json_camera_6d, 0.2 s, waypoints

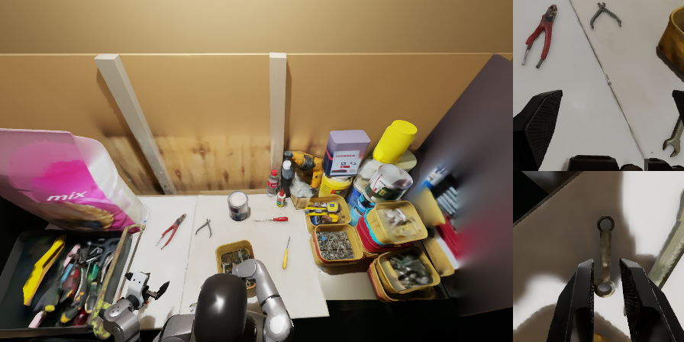R -183 553 885, -11 77 63, -86 -40 33, 17. L -363 397 791, 28 -18 94, 94 24 -24, 82. Camera 1051, 2 -66 -75
{"right": {"position": [-0.183, 0.553, 0.885], "rotation": [-0.503, 0.508, -0.699, -0.857, -0.396, 0.329], "gripper": 0.017}, "left": {"position": [-0.363, 0.397, 0.791], "rotation": [0.185, -0.954, -0.234, 0.941, 0.241, -0.237], "gripper": 0.082}}

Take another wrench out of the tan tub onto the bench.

{"right": {"position": [-0.183, 0.546, 0.876], "rotation": [-0.502, 0.507, -0.700, -0.858, -0.394, 0.330], "gripper": 0.018}, "left": {"position": [-0.364, 0.397, 0.791], "rotation": [0.186, -0.954, -0.234, 0.941, 0.241, -0.237], "gripper": 0.082}}
